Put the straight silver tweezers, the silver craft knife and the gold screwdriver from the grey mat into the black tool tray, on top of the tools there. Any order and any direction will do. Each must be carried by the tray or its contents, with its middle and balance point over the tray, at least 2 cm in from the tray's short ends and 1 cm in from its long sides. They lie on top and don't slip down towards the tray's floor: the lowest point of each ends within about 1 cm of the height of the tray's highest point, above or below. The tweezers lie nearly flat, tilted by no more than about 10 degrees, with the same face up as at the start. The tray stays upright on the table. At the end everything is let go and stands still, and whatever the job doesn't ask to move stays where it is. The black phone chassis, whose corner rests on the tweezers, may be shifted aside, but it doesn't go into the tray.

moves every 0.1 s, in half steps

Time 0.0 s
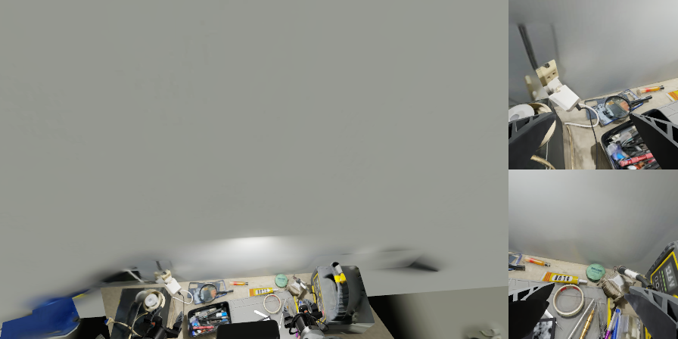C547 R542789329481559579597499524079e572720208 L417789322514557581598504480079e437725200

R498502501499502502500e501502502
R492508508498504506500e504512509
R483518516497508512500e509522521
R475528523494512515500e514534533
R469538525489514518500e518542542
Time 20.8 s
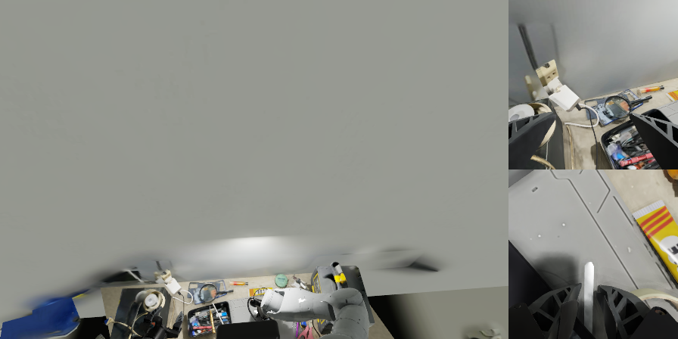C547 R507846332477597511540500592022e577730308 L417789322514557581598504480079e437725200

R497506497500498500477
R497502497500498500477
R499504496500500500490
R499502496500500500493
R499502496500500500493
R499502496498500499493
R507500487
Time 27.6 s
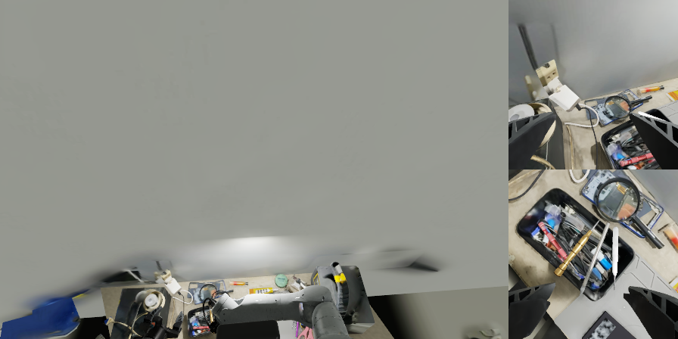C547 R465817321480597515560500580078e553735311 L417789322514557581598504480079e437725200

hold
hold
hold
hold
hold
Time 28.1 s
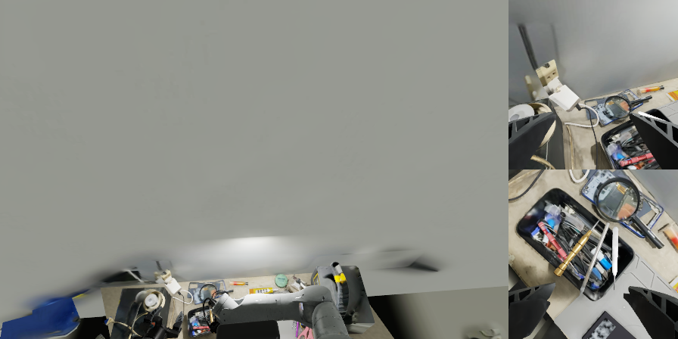C547 R465817321480597515560500580078e553735311 L417789322514557581598504480079e437725200

hold
hold
hold
hold
hold
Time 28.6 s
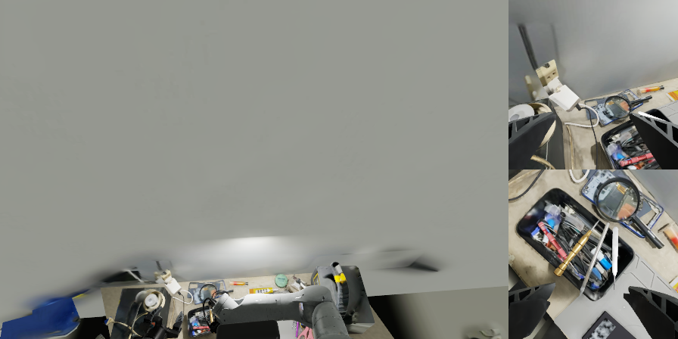C547 R465817321480597515560500580078e553735311 L417789322514557581598504480079e437725200

done
